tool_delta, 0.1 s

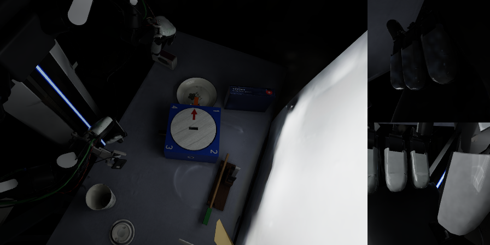R -228 806 269, -1 100 -9, -5 -9 -99, 35, tips 43 104 72, 47 43 77, 26 77 10, 41 75 -2, 54 74 -18. L -92 843 736, 32 91 -27, 61 2 79, 62, tips 37 -114 78, 38 -26 82, 23 -72 14, 36 -75 1, 53 -72 -12. Camera 948, 0 91 41, 100 0 0

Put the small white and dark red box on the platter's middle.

R500500500500500500505t500500500i500501500 L508503504498502498506t500501500i500499500
